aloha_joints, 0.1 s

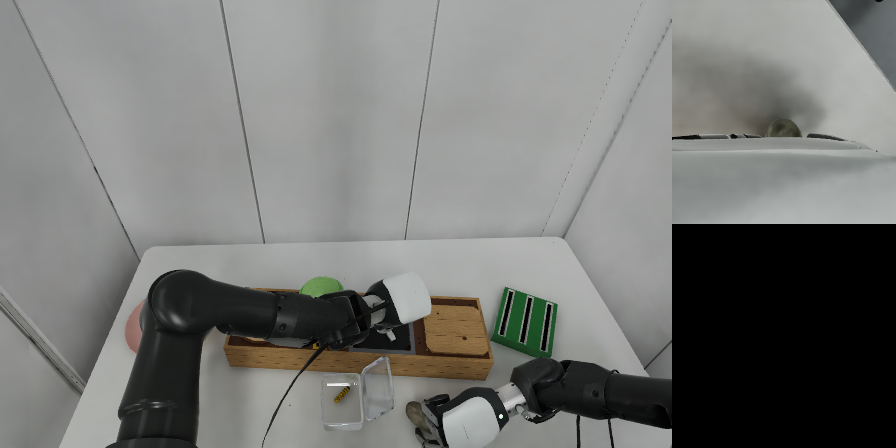R joints -55 -55 102 7 -96 5 -61, 331 -138 19, 33 33 -89, -69 72 1, 35, tips -60 124 174, -54 182 166, -41 122 106, -58 127 97, -85 124 93. L joints -89 19 -105 3 15 21 -6, 481 -88 126, 31 11 -94, 35 -94 0, 31, tips -5 127 186, -6 178 181, 5 124 115, 24 129 113, 45 130 116. Camera 13 36 834, 74 -1 -68, -2 -100 -1
[-1.548, 0.323, -1.826, 0.059, 0.255, 0.361, -0.110, 0.33, -0.005, 0.127, 0.186, -0.006, 0.178, 0.181, 0.005, 0.124, 0.115, 0.024, 0.129, 0.113, 0.045, 0.130, 0.116, -0.960, -0.955, 1.782, 0.126, -1.683, 0.092, -1.069, 0.37, -0.060, 0.124, 0.174, -0.054, 0.182, 0.166, -0.041, 0.122, 0.106, -0.058, 0.127, 0.097, -0.085, 0.124, 0.093]

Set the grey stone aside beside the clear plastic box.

[-1.515, 0.291, -1.774, 0.082, 0.246, 0.408, -0.175, 0.40, -0.005, 0.128, 0.186, -0.006, 0.178, 0.180, 0.005, 0.124, 0.115, 0.024, 0.129, 0.113, 0.045, 0.130, 0.116, -0.960, -0.955, 1.782, 0.127, -1.683, 0.092, -1.069, 0.00, -0.060, 0.124, 0.174, -0.054, 0.182, 0.166, -0.041, 0.122, 0.106, -0.058, 0.127, 0.097, -0.085, 0.124, 0.093]
